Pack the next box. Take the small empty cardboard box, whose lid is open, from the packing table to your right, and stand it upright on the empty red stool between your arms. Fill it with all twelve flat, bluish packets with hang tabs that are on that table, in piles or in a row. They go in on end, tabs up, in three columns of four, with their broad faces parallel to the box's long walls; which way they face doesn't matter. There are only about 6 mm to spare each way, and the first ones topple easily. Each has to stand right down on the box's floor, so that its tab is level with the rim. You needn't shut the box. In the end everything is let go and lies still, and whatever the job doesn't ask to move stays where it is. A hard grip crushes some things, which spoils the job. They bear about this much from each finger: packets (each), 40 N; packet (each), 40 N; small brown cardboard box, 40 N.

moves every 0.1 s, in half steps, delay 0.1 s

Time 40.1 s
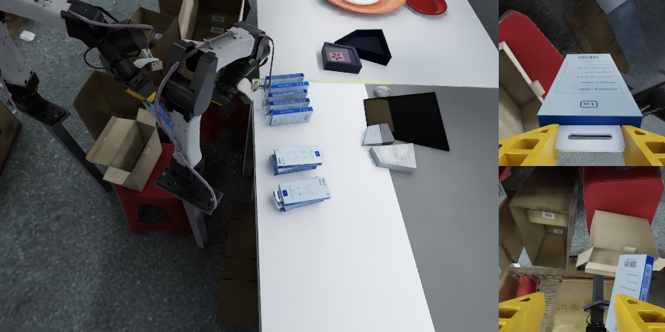C561 R488678417455588514489510401046 L433676403536591478568458440040

R671524528504474442490 L452494430541606509500
R675522517500476443490 L451494434541604509500
R675520508494476443492 L453496440542604510500
R676516497490478444495 L454504444542600510500
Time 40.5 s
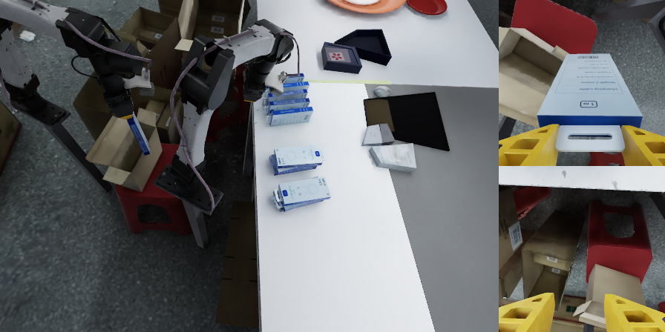C561 R514682423480597515503516401032 L420678390510598482529480407040

R676514491486478446500 L458512449539596510500
R659508485484482453500 L473530462531576504500
R642506481484484458500 L486546475523558501500
R606500482486488467500 L496544496516534499500
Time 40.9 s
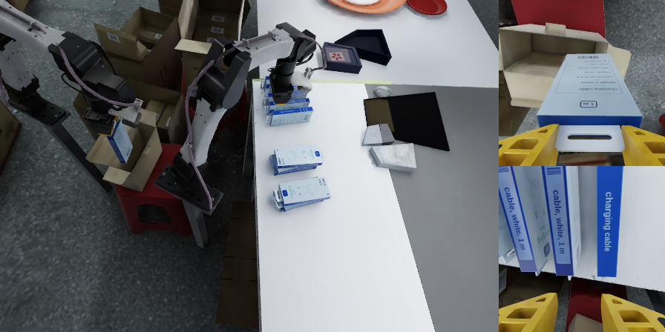C561 R539686422503600509515509402029 L411682381496600498484498401040

R577498487488490475500 L498544504511518501500
R548494494492494485500 L501528507507510499500
R533494500496496490500 L503514503504506499500
R524496503499500493500 L503506500
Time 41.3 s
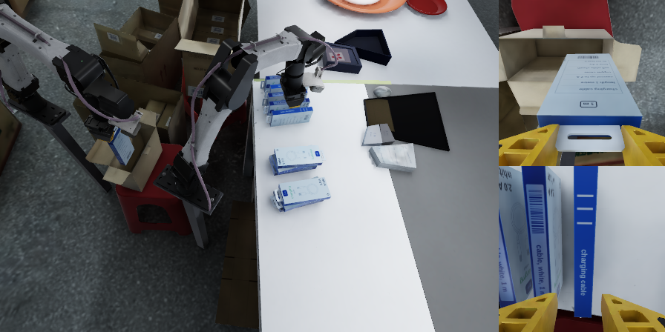C561 R548686420513599505521502402029 L410688381495600503475502403040

R520496501 L504502499
R518496502 L504504499
R518496502 L504504499
R515496502 L503504500
